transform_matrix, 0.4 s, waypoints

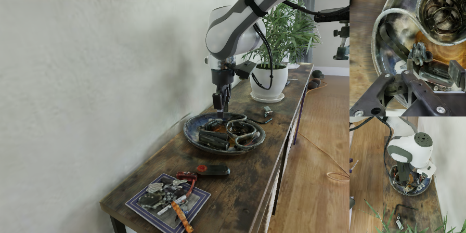R 649 -243 83, -5 0 -100, -10 100 0, 54. Camera 370 433 421, 54 -72 -43, -82 -57 -7
matrix: -0.994 -0.098 -0.048 0.649 -0.098 0.995 -0.005 -0.243 0.049 0.000 -0.999 0.083; gripper: 0.054

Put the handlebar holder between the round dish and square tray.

matrix: -0.962 -0.234 -0.141 0.649 -0.201 0.956 -0.215 -0.246 0.185 -0.178 -0.966 0.068
